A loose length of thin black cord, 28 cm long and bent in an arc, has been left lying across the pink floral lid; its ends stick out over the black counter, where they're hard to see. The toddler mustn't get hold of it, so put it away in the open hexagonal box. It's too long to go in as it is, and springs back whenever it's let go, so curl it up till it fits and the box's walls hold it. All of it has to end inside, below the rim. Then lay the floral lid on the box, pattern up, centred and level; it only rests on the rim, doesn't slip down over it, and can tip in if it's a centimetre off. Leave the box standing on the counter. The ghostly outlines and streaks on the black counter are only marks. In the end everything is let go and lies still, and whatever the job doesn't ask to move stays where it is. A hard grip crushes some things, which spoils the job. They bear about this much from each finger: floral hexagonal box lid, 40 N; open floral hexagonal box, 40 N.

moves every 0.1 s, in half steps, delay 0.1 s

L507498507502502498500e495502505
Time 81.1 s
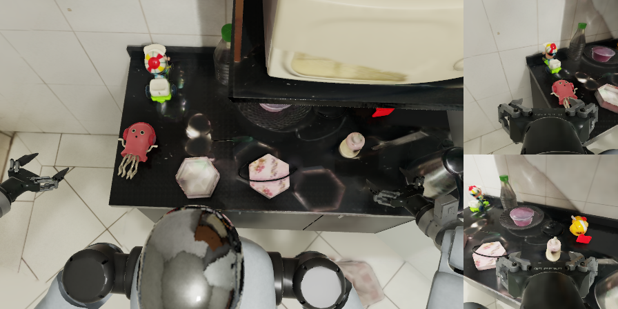C570 R614744326473559576594500533102e603708185 L385742334534559573591499458102e382710194

L532496525503506495500e483506519
L565492553507512491500e464512540
L602486571508520487500e447514563
L631480579507526483500e436514583
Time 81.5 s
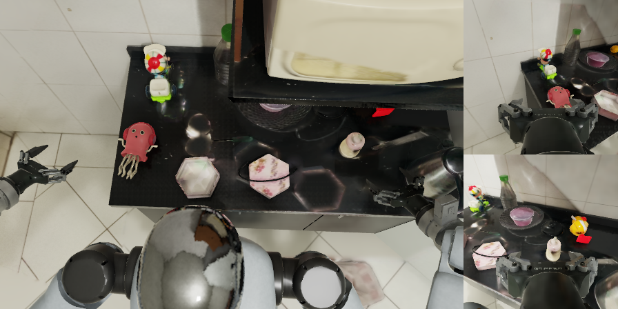C570 R614744326473559576594500533102e603708185 L396740343543554572587495452102e376711202

L658476579507528483500e430508600
L677476570504530483500e431500616
L692480552500534484500e431488632
L691488530494534489500e438472641
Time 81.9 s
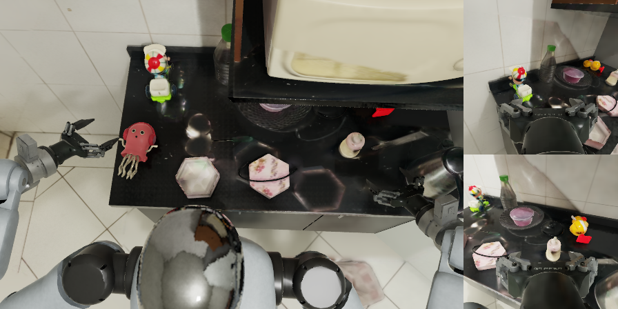C570 R614744326473559576594500533102e603708185 L431735359564545562574486434102e362710225

L683502509487532496500e449454645
L668518489484528504500e462436647
L643540470482524513500e477420639
L613556457479520519500e491408629
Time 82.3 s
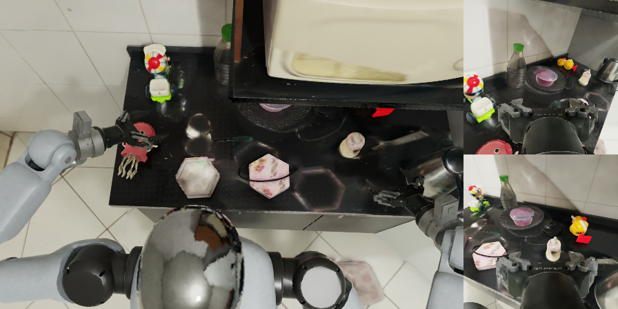C570 R614744326473559576594500533102e603708185 L466739358574552543560478423102e354698253

L577568450478514526500e506398616
L543576449479510532500e517394599
L505580453481504537500e526390579
L480574461485500537500e532398562
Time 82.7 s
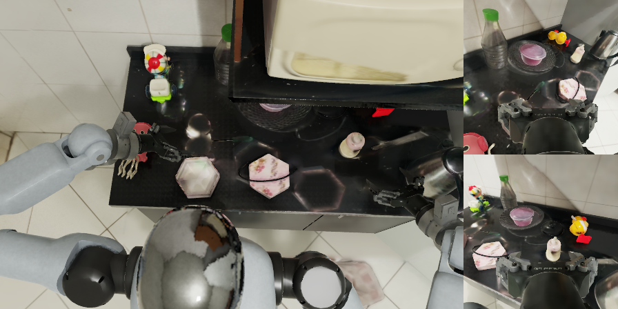C570 R614744326473559576594500533102e603708185 L476754349563572529561479423102e356678275

L465564467487498534500e533410546
L460548476490496530500e531426532
L463534483495498521500e525446518
L476520487498498512500e513468508
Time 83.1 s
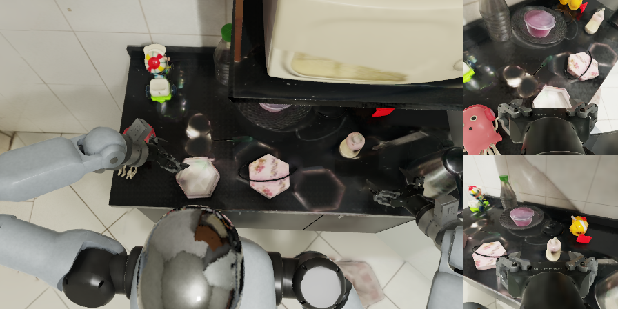C570 R614744326473559576594500533102e603708185 L468764344546585525566487426102e362663283

L489508496e507488503
hold
hold
hold
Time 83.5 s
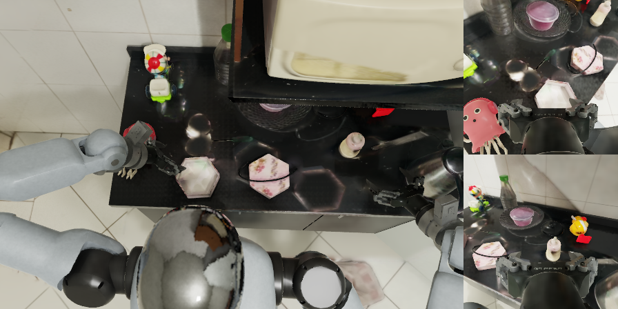C570 R614744326473559576594500533102e603708185 L467765343543587525567488426102e364659285

hold
L497502507500500502500e505494509
L494510525499496508500e521480533
L494520552498490516500e545468570
L507528570497490521500e568468601
L537536571497492521500e590480626
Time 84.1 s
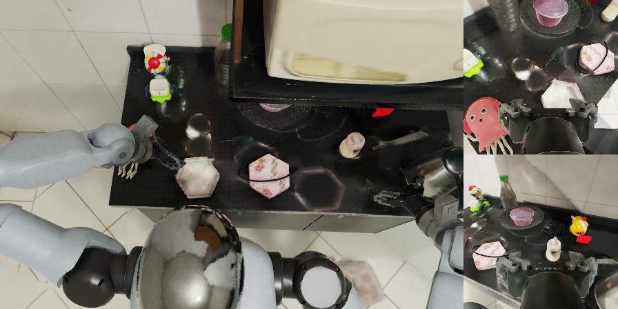C570 R614744326473559576594500533102e603708185 L467769351533591525571493430102e373656298

L578546561494494517500e610502641
L622554532490498512500e625530643
L652560499485498506500e632558634
L665558465482500501500e628576612
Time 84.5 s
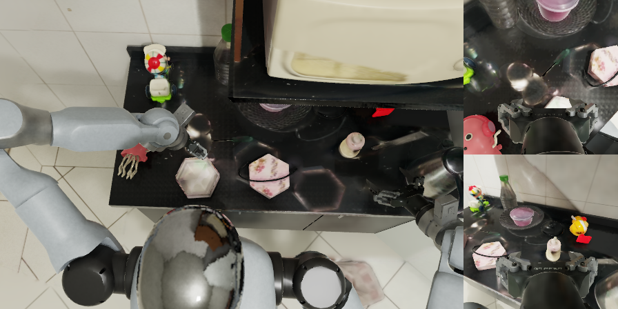C570 R614744326473559576594500533102e603708185 L489781357522596519574496433102e396659323

L655548444482500499500e614580584
L626534440483500496500e590570557
L581518459487500496500e555546530
L530506487e520520511
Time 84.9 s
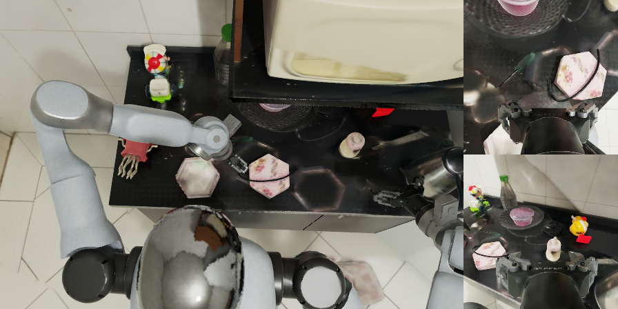C570 R614744326473559576594500533102e603708185 L514788345524597507574486434102e414671337

L507500503
hold
hold
hold
L502506502500498500485
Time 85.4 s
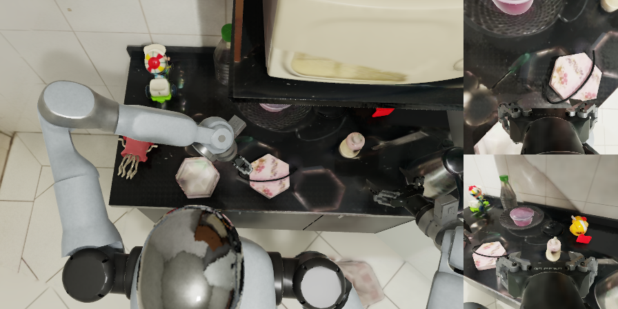C570 R614744326473559576594500533102e603708185 L515788345524597506574486434102e416673338

L504512501500496500485
L504518499500494500466
L502522500500492500474
L500516500500496502484
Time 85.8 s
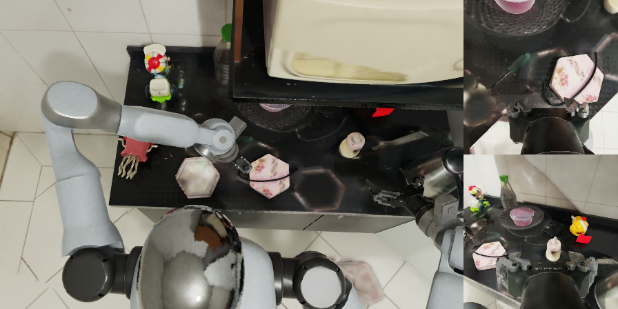C570 R614744326473559576594500533102e603708185 L516791345524597508577486437068e417675339

L502514500500496502473
L504516501500494500477
L502516500500496500484
L500514502500496500474
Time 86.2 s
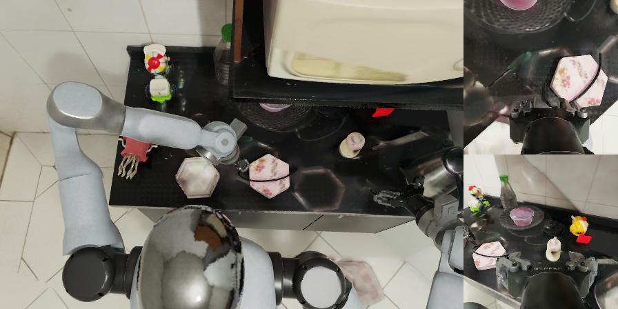C570 R614744326473559576594500533102e603708185 L516794345523597508578486439043e419677340

L502514502500496500478
L502514502500496500485
L502512500
L500510502
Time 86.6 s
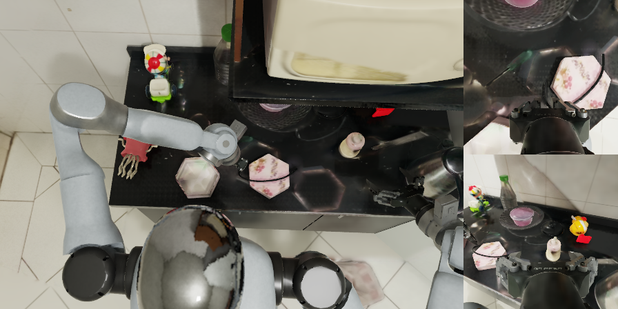C570 R614744326473559576594500533102e603708185 L517796346524597509580486441021e420678340

L500510502
L502510502e500516502
L502510500e500518502
L502510500
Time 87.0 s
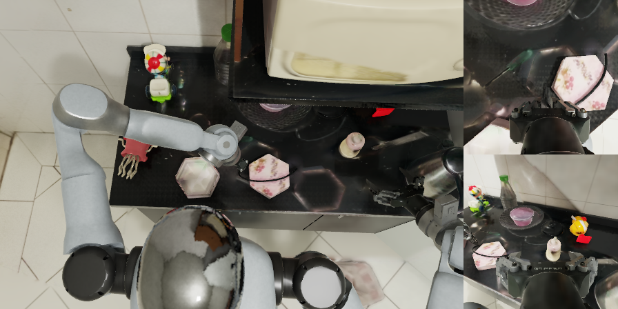C570 R614744326473559576594500533102e603708185 L517798345523597509580486441021e420680341

L501508504
L502506502
L502506502
L502508500
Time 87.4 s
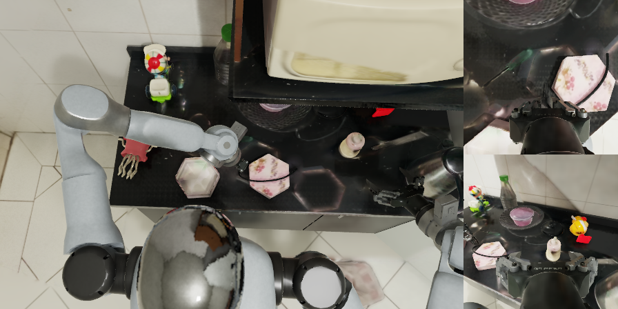C570 R614744326473559576594500533102e603708185 L518799346523597509580486441021e420682341

L502510502
L504512499
L502508500
L500504500500498500479
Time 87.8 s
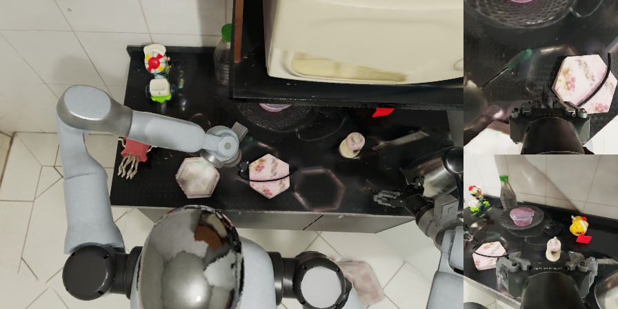C570 R614744326473559576594500533102e603708185 L518801346523597509580486442021e421683341

L500502502500498500479
L500502500500500500489
L500502498500500500495
L500502498500500500495
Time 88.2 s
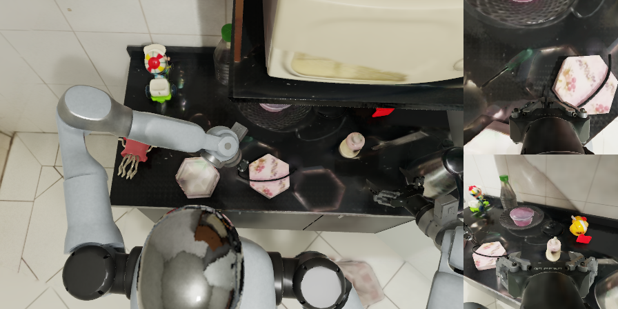C570 R614744326473559576594500533102e603708185 L518801346523597509580486442007e421683341

L500502498500500500495
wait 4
L491476497
L481452495
L448434502506500497495
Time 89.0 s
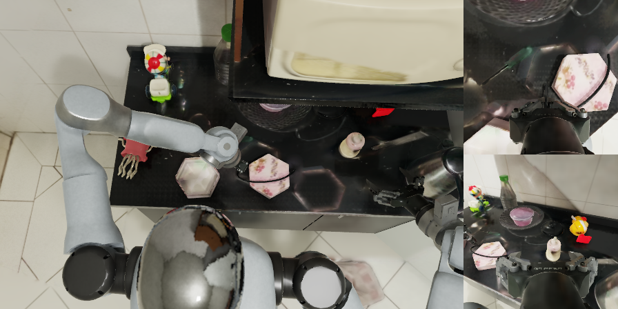C570 R614744326473559576594500533102e603708185 L516797345523597509580486442007e417680339

L421434502508502497495
L435458496
L467476493502500498495
L477482497
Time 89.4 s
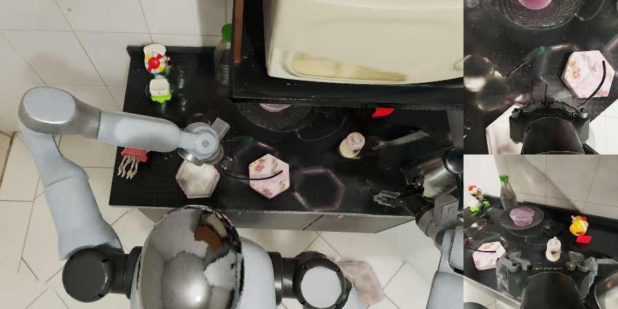C570 R614744326473559576594500533102e603708185 L504789345524596512580487441007e404674334

L476482502504500497495
L476482504
L474482500e477476481
L474480504504500499495e479472481
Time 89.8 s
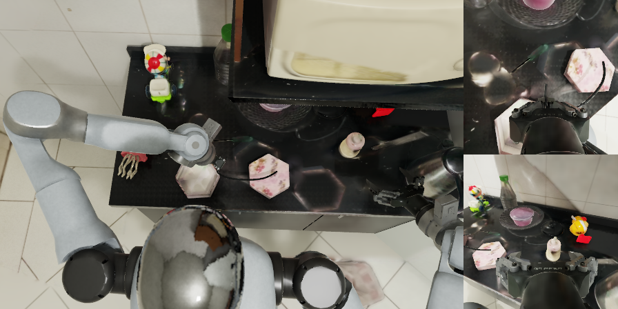C570 R614744326473559576594500533102e603708185 L499786344525596513580487441007e399672331

L476482504
L478484501
L476484502502500498495
L474482504
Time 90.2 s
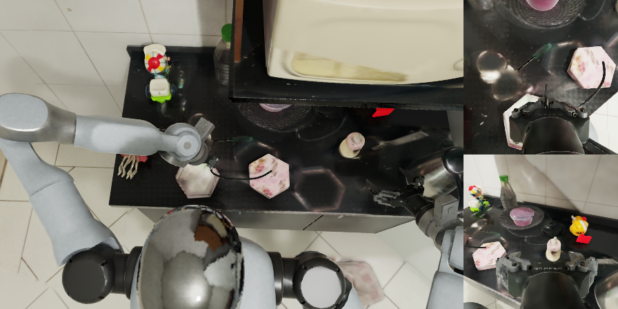C570 R614744326473559576594500533102e603708185 L494783345526596514579488440007e394668327

L474482500504500497495e478472475
L476480504e482468476
L474482502
L474482504
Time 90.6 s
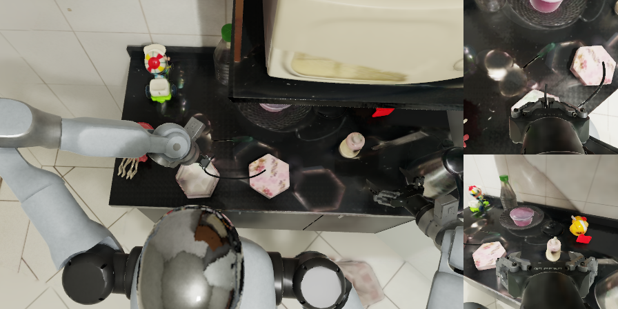C570 R614744326473559576594500533102e603708185 L489780344526595515579488440007e389664322

L478484501504500499495
L478484503e484476476
L476484502e484472472
L475480506504498497495
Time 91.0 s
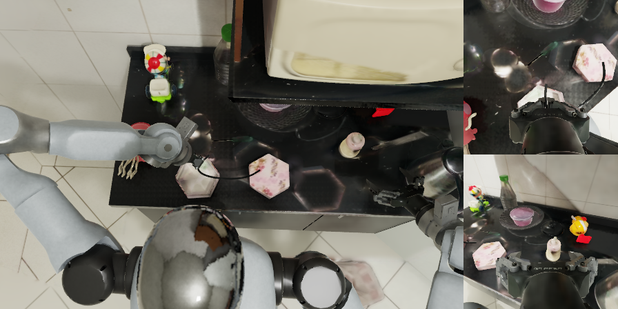C570 R614744326473559576594500533102e603708185 L484777344527595517579488440007e385662317

L474482502
L476482500e481478468
L476482502504500499495e487470470
L474482504
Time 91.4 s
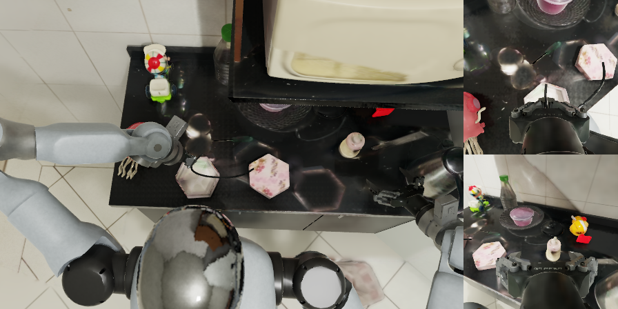C570 R614744326473559576594500533102e603708185 L479774344527594518579489440006e380659311

L478484501
L478484503502500498495
L478482503e487474466
L476482502504500497495e490466463
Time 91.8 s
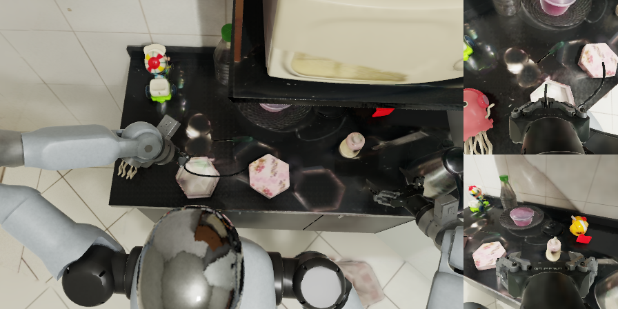C570 R614744326473559576594500533102e603708185 L474772343528594518579488440006e376657305

L474482504
L476484500
L476482502e488480463
L476482504504500497495e492472461
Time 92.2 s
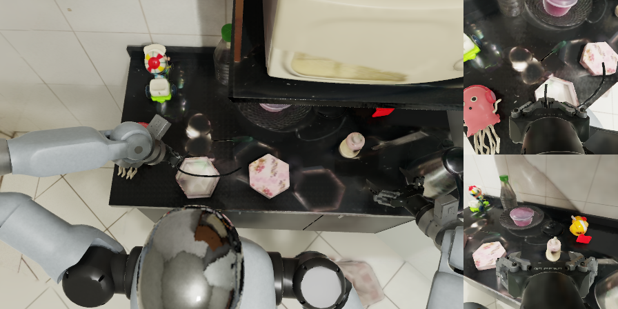C570 R614744326473559576594500533102e603708185 L469769343529594520579489439006e373654298

L476484504
L478484501
L478482503504500497495e494476462
L476482504e500468462
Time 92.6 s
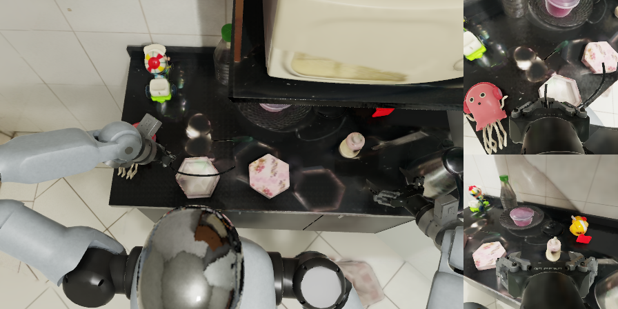C570 R614744326473559576594500533102e603708185 L464766344530593521578489439006e371651291

L474484502
L478484501
L480484503504500497495e501476467
L482484503e511464468
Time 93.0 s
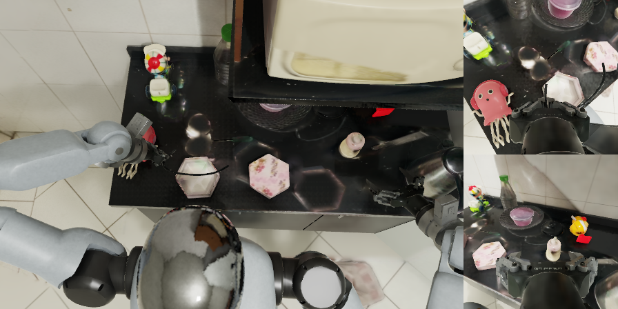C570 R614744326473559576594500533102e603708185 L459763343531592522578489438006e370647285

L480488503
L484488502
L490490503e518466483
L493490505e530452485
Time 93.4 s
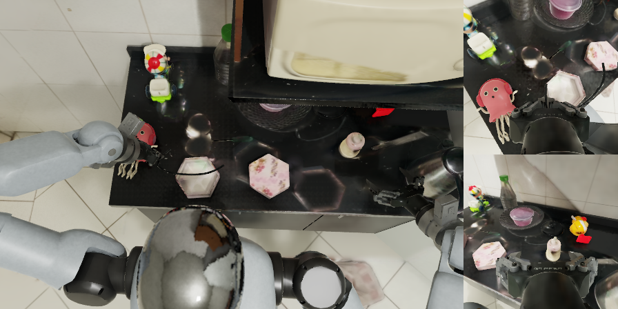C570 R614744326473559576594500533102e603708185 L456761343531592522578489438006e371643280

L484490504504498501495
L487490506
L492492503e528462488
L494492503e541448492
